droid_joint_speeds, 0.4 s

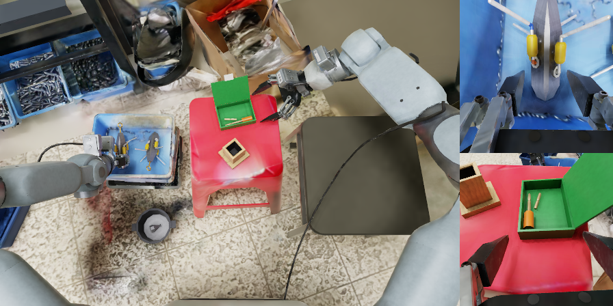R joints 36 61 -102 54 82 19 -74, 558 -64 443, -19 78 -59, 97 23 0, 84. L joints 130 46 -40 -99 -139 -3 -16, 486 379 222, 41 4 -91, 6 -100 -2, 49. Camera 154 3 1285, 31 1 -95, 0 -100 -1

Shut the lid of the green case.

[0.00, 0.00, 0.00, 0.00, 0.00, 0.00, 0.00, 0.16, -0.64, -0.15, 0.23, -0.38, 0.04, 0.23, -0.14, 0.51]
